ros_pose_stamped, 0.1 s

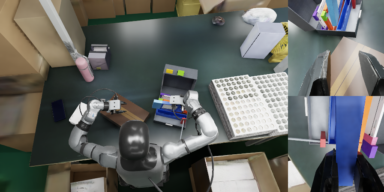R 282 -251 199, 16 6 -99, 97 -20 15, 17. L 278 78 237, 15 -82 -55, -95 2 -30, 36. Camera -131 -30 1120, 47 0 -88, -5 -100 -2
right_pose: {position: {x: 0.2822, y: -0.2511, z: 0.1992}, orientation: {x: 0.770, y: 0.632, z: 0.082, w: 0.027}}
right_gripper: {position: 0.0169}
left_pose: {position: {x: 0.2781, y: 0.0779, z: 0.2375}, orientation: {x: 0.563, y: -0.675, z: 0.415, w: 0.234}}
left_gripper: {position: 0.0363}

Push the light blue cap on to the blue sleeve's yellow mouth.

right_pose: {position: {x: 0.2794, y: -0.2621, z: 0.1925}, orientation: {x: 0.777, y: 0.625, z: 0.074, w: 0.010}}
right_gripper: {position: 0.0000}
left_pose: {position: {x: 0.2780, y: 0.0781, z: 0.2376}, orientation: {x: 0.563, y: -0.675, z: 0.415, w: 0.234}}
left_gripper: {position: 0.0364}
